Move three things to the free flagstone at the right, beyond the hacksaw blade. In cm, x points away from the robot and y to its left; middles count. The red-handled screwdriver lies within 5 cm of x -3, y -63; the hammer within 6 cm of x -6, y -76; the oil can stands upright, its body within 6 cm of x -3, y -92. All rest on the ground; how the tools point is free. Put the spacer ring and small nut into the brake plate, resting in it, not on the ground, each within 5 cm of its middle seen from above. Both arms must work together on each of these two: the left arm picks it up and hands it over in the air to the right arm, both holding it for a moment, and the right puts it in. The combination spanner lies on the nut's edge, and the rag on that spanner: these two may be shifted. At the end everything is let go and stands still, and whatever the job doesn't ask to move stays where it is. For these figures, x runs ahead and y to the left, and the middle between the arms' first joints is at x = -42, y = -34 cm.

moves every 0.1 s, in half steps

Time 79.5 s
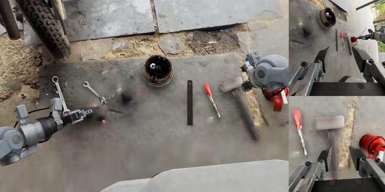C575 R609764333514598512593482533039e637617286 L457728302575550544557418494047e377619218

R494500499
R494500501
R496500502
hold
hold
hold
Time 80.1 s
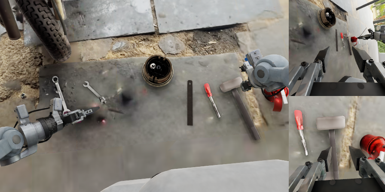C575 R608764333514598512593483533039e637617286 L457728302575550544557418494047e377619218

hold
hold
hold
hold
hold
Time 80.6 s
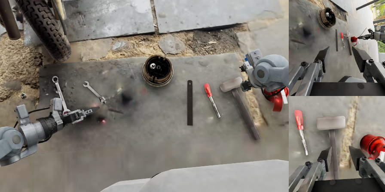C575 R608764333514598512593483533039e637617286 L457728302575550544557418494047e377619218

hold
hold
hold
hold
hold
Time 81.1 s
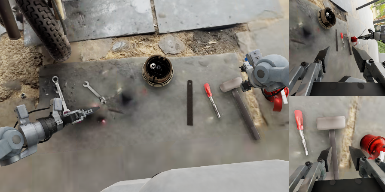C575 R608764333514598512593483533039e637617286 L457728302575550544557418494047e377619218

done
